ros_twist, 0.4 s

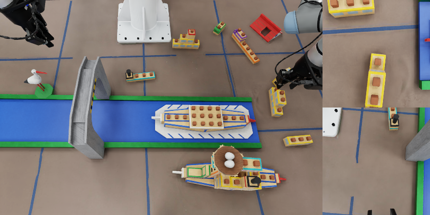R 283 -344 196, -2 26 -96, 100 8 0, 29. L 465 541 112, -1 0 -100, -8 -100 0, 50. Camera 845 -9 791, -42 7 -91, 8 100 5

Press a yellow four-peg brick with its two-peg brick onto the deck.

right_twist: {linear: {x: 0.000, y: 0.000, z: 0.000}, angular: {x: 0.00, y: 0.00, z: 0.00}}
right_gripper: {position: 0.030}
left_twist: {linear: {x: 0.000, y: -0.001, z: 0.000}, angular: {x: -0.01, y: -0.01, z: 0.00}}
left_gripper: {position: 0.051}
